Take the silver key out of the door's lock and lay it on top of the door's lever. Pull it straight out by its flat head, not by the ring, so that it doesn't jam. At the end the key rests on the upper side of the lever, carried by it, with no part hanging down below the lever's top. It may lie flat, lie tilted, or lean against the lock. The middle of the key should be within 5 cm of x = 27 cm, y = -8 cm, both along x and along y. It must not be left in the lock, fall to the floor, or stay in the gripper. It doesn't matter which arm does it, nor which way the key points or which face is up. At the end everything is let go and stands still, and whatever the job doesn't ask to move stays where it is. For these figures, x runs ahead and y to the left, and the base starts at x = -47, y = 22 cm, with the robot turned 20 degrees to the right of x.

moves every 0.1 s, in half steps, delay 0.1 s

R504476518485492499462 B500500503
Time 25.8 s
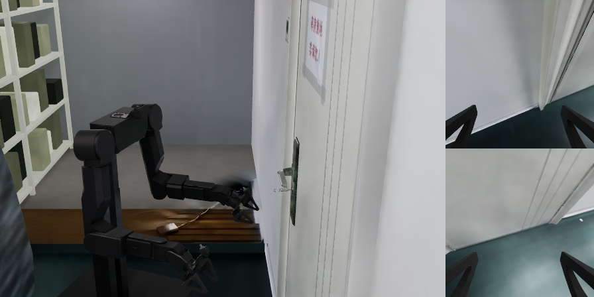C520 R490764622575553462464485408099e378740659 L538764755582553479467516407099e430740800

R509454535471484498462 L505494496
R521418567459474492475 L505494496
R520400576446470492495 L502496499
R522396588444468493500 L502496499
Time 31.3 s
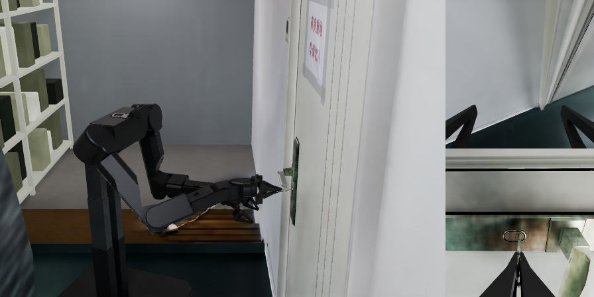C520 R556696680600501499501400500002e440707645 L538764756582553480467516407099e429740801

R457500499
R441496501
R425496500
R420498498
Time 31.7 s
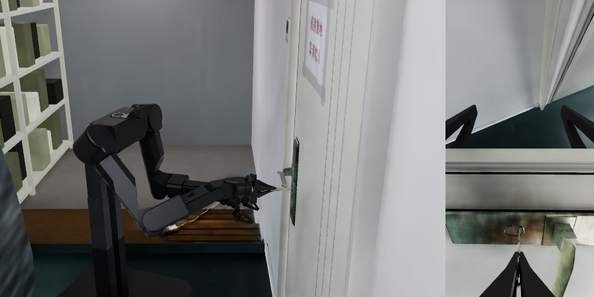C520 R550695681600501499501400501002e436710643 L538764756582553480467516407099e429740801

R424482485
R430462479
R442416460
R451394448500502494498
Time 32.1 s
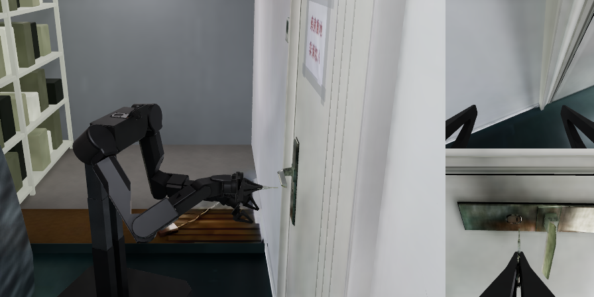C520 R537692680600503500503400500002e429712637 L538764756582553480467516407099e429740801

R482386439497502492498
R510372441498502490498
R539406451500502494498
R558446461
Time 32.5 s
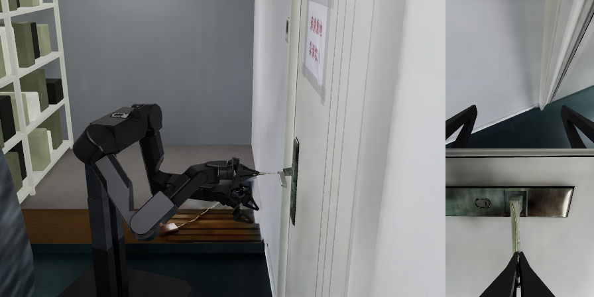C520 R535672671600501500501400501002e430705631 L538764756582553480467516407099e429740801

R568504470
R567524484
R551536500
R539536501
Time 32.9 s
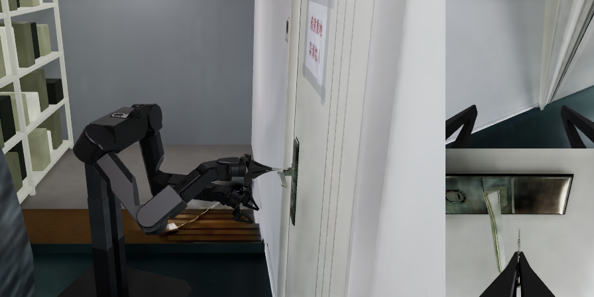C520 R546670667600500499500400501002e436699631 L538764756582553480467516407099e429740801

R524528495
R518522497
R511514500
R507510502
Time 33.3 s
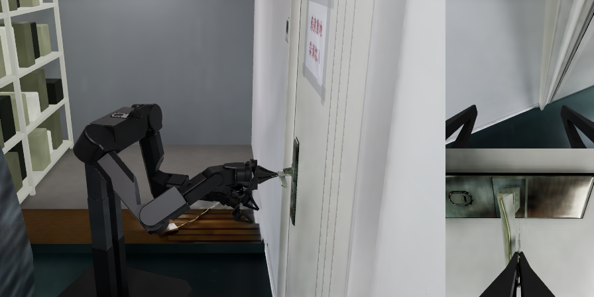C520 R550675666600501499501400501002e438699633 L538764756582553480467516407099e429740801

R503504501
hold
hold
R500504500
hold
R501504502
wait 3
R500502500500500500516
R500502500500500500516
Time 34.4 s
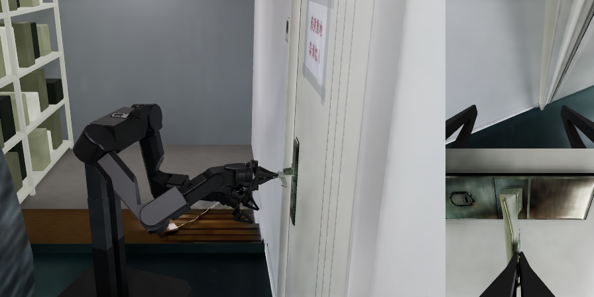C520 R551676667600500499500400501003e438699634 L538764756582553480467516407099e429740801

R500500500500500500513
hold
hold
hold
